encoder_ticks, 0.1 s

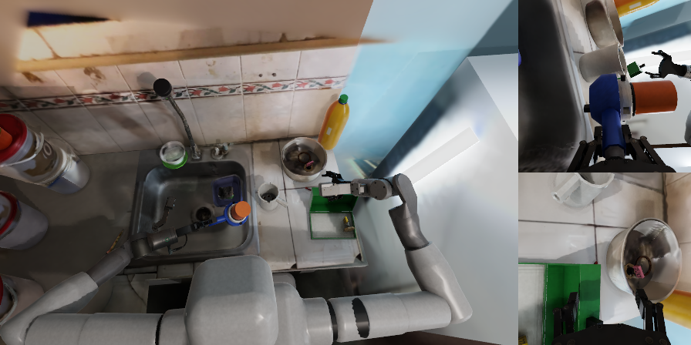R joints 0 77 10 -109 12 8 69, 418 -305 330, 42 45 -79, 88 1 47, 70. L joints -93 85 128 -117 -130 22 -27, 337 120 274, 34 -90 -26, -16 -32 93, 24. Camera 42 -45 1238, 45 -2 -89, -8 -100 -2
2048,2920,2157,807,2181,2144,2836,70,990,3016,3500,715,570,2296,1743,24

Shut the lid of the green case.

1960,2949,2241,813,2179,2179,2861,72,990,3016,3500,715,570,2296,1743,0
